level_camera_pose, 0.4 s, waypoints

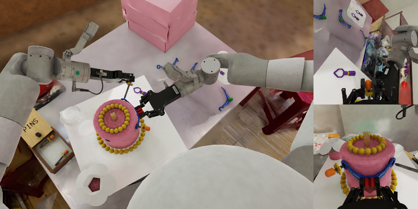R -50 625 263, -87 17 -47, -47 2 88, 22. L -89 589 360, 81 56 19, 59 -76 -29, 13. Camera 897, 0 91 42, 100 0 0
R488656316413517453453502588022 L478647340581556519559424471013

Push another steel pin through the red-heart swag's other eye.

R488656316413517453453502588008 L477648337581556519559424471000
